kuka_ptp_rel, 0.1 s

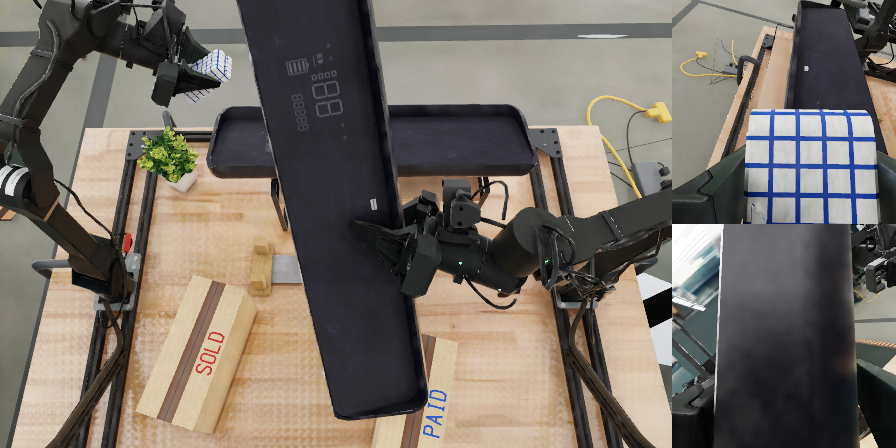R joints 21 81 76 12 38 38, -46 -18 447, 32 94 10, 72 -17 -67, 53. L joints 73 93 97 -68 58 44, 285 221 325, -2 -89 -46, -97 -10 23, 54. Camera -305 13 1015, 41 0 -91, 0 -100 0

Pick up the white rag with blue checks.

R: PTP_REL {A1 -0.27, A2 1.62, A3 3.55, A4 -7.78, A5 1.38, A6 8.33}
R: GRIP(39.9)
L: PTP_REL {A1 0.61, A2 0.04, A3 0.62, A4 -1.71, A5 0.47, A6 1.15}
L: GRIP(39.8)
